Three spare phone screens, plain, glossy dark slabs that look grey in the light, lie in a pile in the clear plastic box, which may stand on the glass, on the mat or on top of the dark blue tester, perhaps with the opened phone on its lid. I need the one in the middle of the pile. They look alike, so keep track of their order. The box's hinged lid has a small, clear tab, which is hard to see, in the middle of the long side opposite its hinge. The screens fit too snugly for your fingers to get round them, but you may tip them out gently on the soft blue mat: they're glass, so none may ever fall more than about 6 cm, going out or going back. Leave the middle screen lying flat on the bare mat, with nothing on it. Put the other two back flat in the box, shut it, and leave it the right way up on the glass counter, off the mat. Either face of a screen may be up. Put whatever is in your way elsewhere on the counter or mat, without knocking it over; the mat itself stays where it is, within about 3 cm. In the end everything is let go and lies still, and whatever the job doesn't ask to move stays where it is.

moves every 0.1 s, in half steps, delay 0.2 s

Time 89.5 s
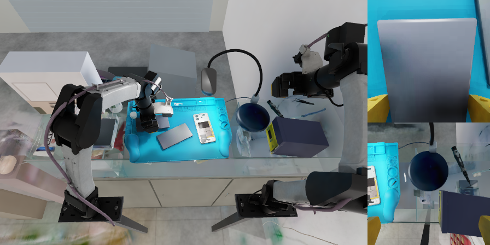C558 R585618351497588547600501503094 L469687363511599502520500402072

L509506513499500490490
L508510508498498492490
L508508508499498490490
L506508504498498492490
L502506498494498494490
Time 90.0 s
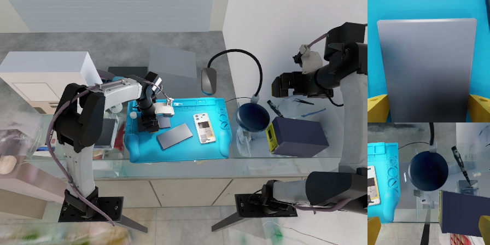C558 R585618351497588547600501503094 L470689365513599504519502402072

L502504498494498494490
L502504498494498494490
L502504498494498494490
L502504498494498494490
L502504498494498494490
L502504498496498494490
hold
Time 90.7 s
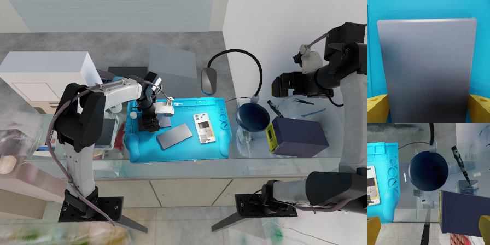C558 R585618351497588547600501503094 L470689366514599504519502402072

hold
hold
hold
L502502498498500498514
L500502498498500500513
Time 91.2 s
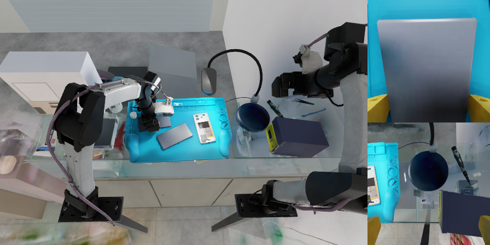C558 R585618351497588547600501503094 L470689365516599503519500402072

L500502498498500500509
hold
L500496502
L500496502
L500476502
L500456502
L502428498504498498500
L508400500508496496500
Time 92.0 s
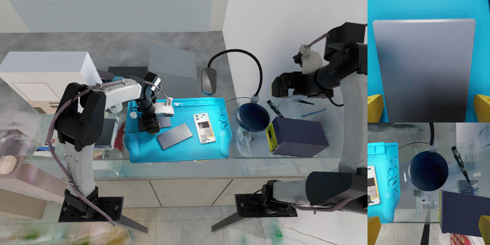C558 R585618351497588547600501503094 L470690365516599501519498402084

L516374469512484495506
L525350443519474491506
L533348410521462487507
L533366378515454489500
L529426383509454490500
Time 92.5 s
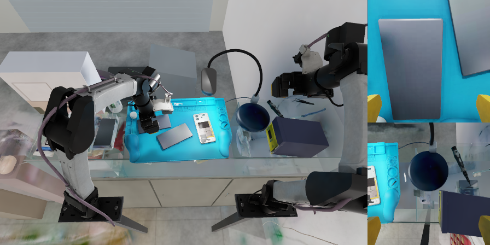C558 R585618351497588547600501503094 L471675357516599502526497403090

L524476403506456492500
L513512449504466496500
L503522480504476500500
L498504502508484500500
L496492502508490502500
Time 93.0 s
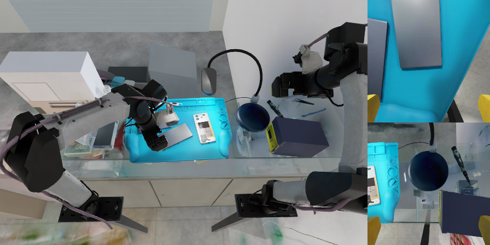C558 R585618351497588547600501503094 L477668337521597507544497410092

L498484502508494502500
L498484502508498500500
L500484502508498500500
L500484502508498500500
L498484502508498500500
